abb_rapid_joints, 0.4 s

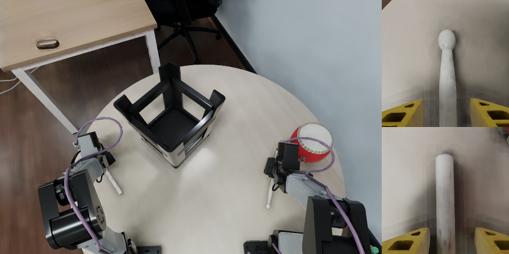R joints -8 82 26 -5 6 11, 284 -291 13, 48 -18 -86, -36 -93 0, 35. L joints 19 97 43 -5 -9 -15, 336 376 18, 42 32 -85, 60 -80 0, 36. Camera -34 17 889, 50 0 -87, -4 -100 -2
T_ROB_R: MoveAbsJ [-8.4,81.6,26.5,-4.8,6.3,10.9], vmax, fine, tool0;
T_ROB_R: g_MoveTo 35.3;
T_ROB_L: MoveAbsJ [19.5,97.4,43.2,-5.4,-9.2,-15.5], vmax, fine, tool0;
T_ROB_L: g_MoveTo 35.6;

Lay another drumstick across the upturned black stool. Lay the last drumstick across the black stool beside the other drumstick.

T_ROB_R: MoveAbsJ [-8.4,81.7,26.4,-4.4,6.4,10.9], vmax, fine, tool0;
T_ROB_R: g_MoveTo 34.1;
T_ROB_L: MoveAbsJ [19.4,97.4,43.0,-4.8,-9.2,-15.4], vmax, fine, tool0;
T_ROB_L: g_MoveTo 34.4;
